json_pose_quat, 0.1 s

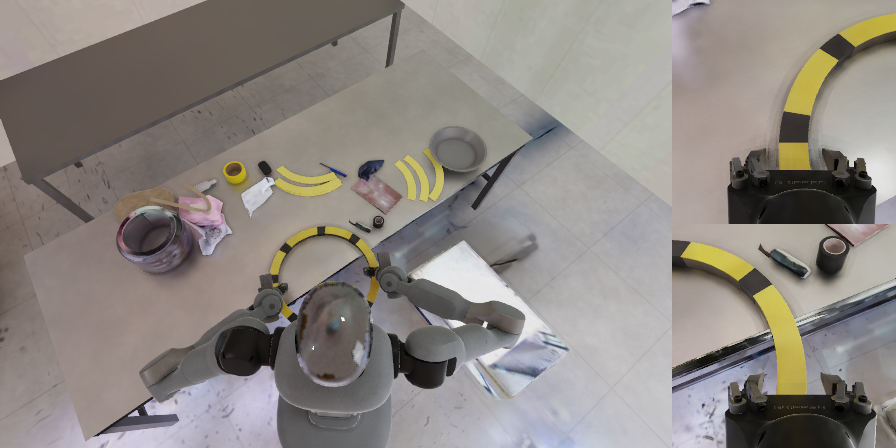R 412 -135 22, 48 13 -87, 26 -97 0, 68. L 303 271 19, 47 13 -87, 26 -97 -1, 69. Camera -115 -12 1431, 45 3 -89, 6 -100 0
{"right": {"position": [0.412, -0.135, 0.022], "rotation": [0.033, -0.958, -0.125, -0.254], "gripper": 0.068}, "left": {"position": [0.303, 0.271, 0.019], "rotation": [0.037, -0.959, -0.125, -0.252], "gripper": 0.069}}

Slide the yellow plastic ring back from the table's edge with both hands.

{"right": {"position": [0.411, -0.135, 0.019], "rotation": [0.034, -0.958, -0.126, -0.254]}, "left": {"position": [0.305, 0.270, 0.016], "rotation": [0.037, -0.959, -0.125, -0.253], "gripper": 0.068}}
